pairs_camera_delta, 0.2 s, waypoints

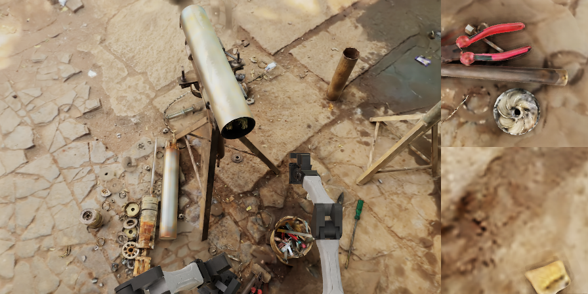R 366 169 1462, -1 0 100, 100 0 1, 25. L -17 529 1130, 40 66 64, -58 72 -38, 74. Camera 1387, 1 -46 -89

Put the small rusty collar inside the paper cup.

R: position x=+2 y=-2 z=+1 rotation rx=+0.7 ry=-0.1 rz=+0.1 grip=-1 | L: position x=+0 y=+0 z=+0 grip=-1
